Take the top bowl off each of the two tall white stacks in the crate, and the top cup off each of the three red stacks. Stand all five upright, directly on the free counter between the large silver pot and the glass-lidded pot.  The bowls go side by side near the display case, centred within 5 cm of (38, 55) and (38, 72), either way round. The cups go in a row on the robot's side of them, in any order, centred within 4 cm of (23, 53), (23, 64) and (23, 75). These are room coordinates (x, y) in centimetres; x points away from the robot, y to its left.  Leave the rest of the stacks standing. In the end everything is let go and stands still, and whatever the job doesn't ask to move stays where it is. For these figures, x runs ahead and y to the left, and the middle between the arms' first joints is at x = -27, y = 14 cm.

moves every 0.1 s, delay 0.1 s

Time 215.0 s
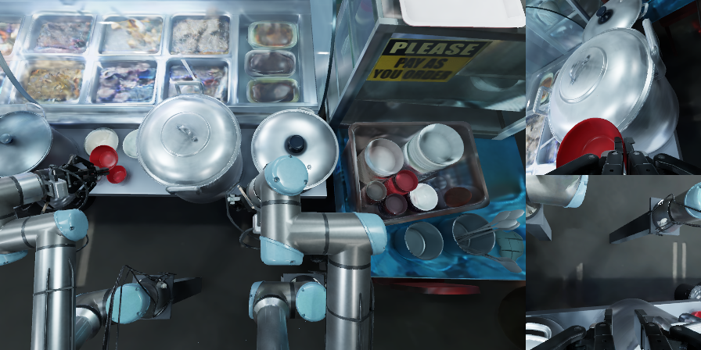C572 R489698291469595500405469498027 L380708320551571549501556417005

L486502497501496500495
L493501499
L497501499
hold
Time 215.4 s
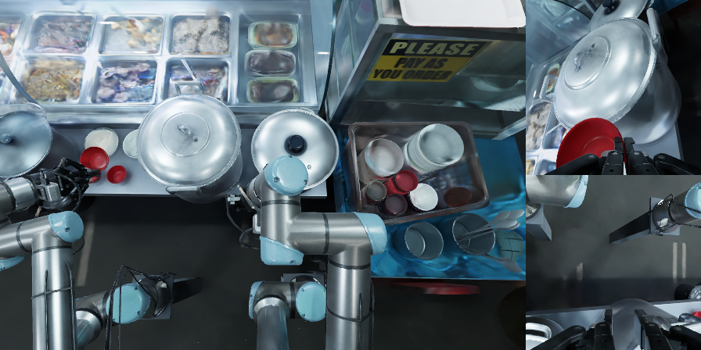C572 R489698291469595500405469498027 L377708320549570551503557418005

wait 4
L499506505499501500495
L496523516497501500495
L491549532495502499495
L487581546492503499495
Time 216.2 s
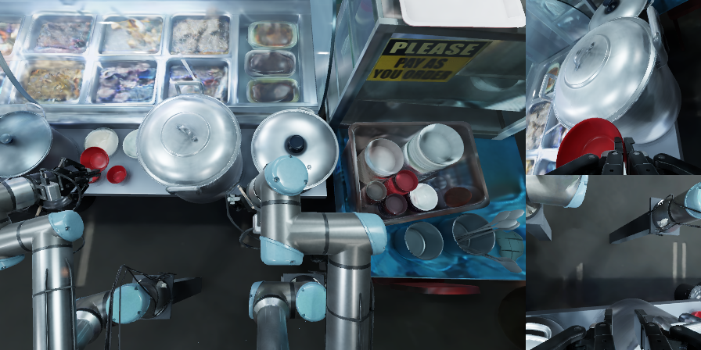C572 R489698291469595500405469498027 L377710321550571550504556417005

L484613555489504498495
L487597545490503498495
L487617542489503498495
L489633535488504498495
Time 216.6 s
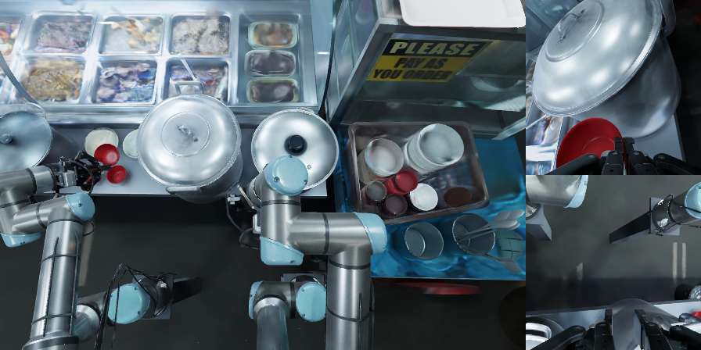C572 R489698291469595500405469498027 L373732333552574544502550413005

L492609526490503498495
L494624518489504498495
L496629509488504497495
L498602504491503498495
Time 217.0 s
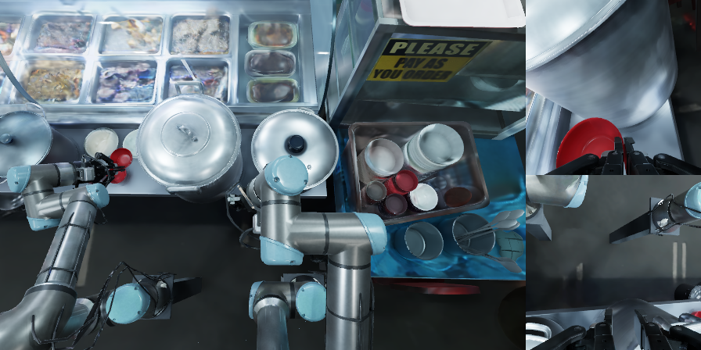C572 R489698291469595500405469498027 L371764340555576534500541409005

L500603497491503497495
L502592492492503498495
L502576491493502498495
L502554492495502499495
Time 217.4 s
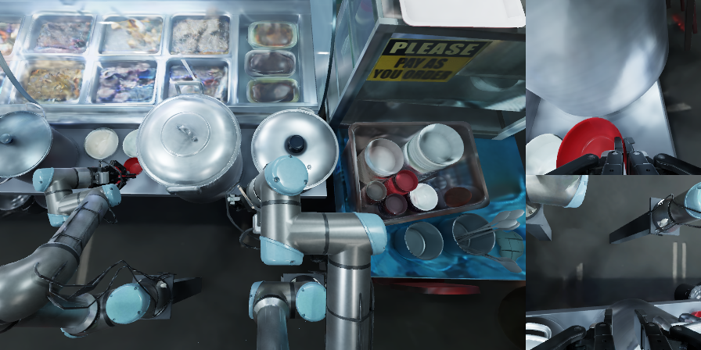C572 R489698291469595500405469498027 L371788340557578527499534406005

L501533494497501499495
L501518497
L500509498
L500505499
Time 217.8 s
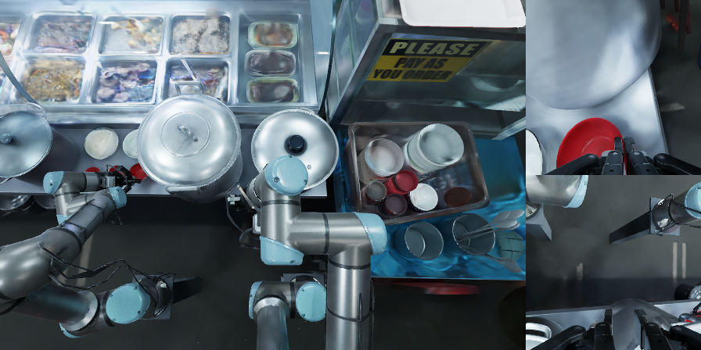C572 R489698291469595500405469498027 L371795338558578525498532405005

L500503500
hold
hold
hold
